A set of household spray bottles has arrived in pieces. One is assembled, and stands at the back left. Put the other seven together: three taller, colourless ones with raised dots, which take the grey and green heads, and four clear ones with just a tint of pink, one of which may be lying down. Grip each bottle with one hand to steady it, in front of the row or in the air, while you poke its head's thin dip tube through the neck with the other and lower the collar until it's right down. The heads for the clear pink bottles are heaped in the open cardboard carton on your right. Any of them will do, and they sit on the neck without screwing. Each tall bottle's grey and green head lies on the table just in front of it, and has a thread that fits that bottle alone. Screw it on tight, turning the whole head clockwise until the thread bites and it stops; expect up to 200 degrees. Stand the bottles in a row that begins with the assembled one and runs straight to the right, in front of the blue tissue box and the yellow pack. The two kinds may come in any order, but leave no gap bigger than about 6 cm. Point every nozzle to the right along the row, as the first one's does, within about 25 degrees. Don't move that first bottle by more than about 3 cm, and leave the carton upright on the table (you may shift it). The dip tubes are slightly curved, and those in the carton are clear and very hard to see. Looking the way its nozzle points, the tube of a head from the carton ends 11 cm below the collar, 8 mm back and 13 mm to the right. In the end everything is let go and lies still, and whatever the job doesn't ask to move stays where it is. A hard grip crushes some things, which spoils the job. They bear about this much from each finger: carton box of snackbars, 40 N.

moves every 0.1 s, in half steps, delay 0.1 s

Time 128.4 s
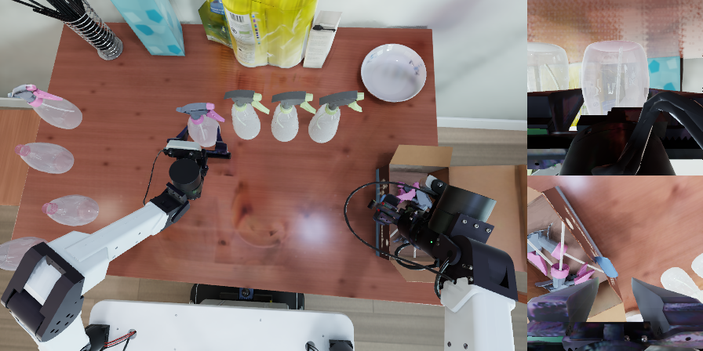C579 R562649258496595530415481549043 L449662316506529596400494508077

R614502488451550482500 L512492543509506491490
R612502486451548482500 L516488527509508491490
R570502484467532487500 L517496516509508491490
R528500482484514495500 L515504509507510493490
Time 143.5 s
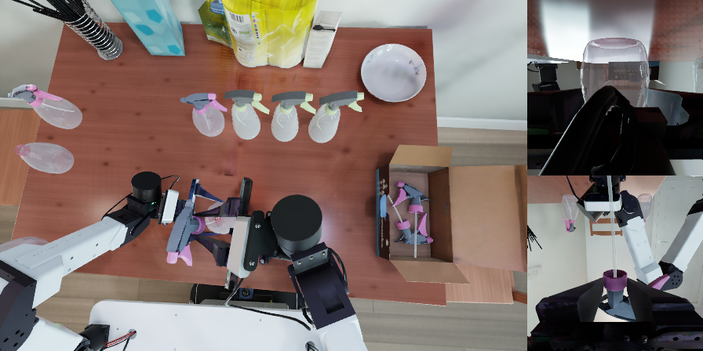C579 R462608250404522515484500401029 L464664253596524484517500599075

R487544513498506498490 L496522502495494510490
R495550510498504496490 L496522502495494508490
R497562512499504492490 L496522502495494508490
R495568512501504490490 L496522502495494508490
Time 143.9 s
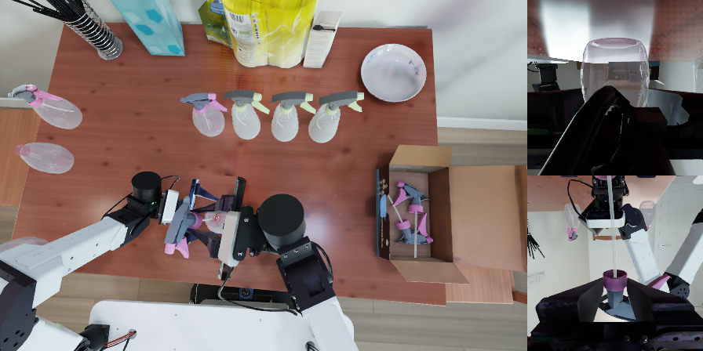C579 R459617252404524516483499401029 L464664253596524484517499599075

R495572512501502486490 L496522502495494510490
R499566510499502486490 L498522502495494510490
R501550508499502488490 L496522502495494510490
R503544506499502488490 L496522502495494508490
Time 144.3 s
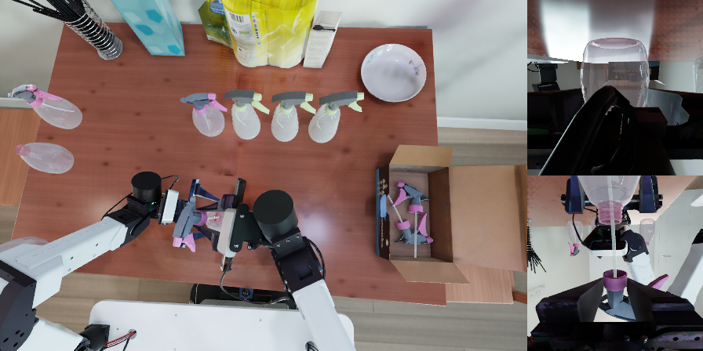C579 R458629253406531516483499402029 L464664253596524484517500599075

R504540504501502488490 L496522502495494508490
R504538504499504488490 L496522502495494508490
R504530502499502490490 L498522502495494510490
R504526502499502492490 L498522502495494510490
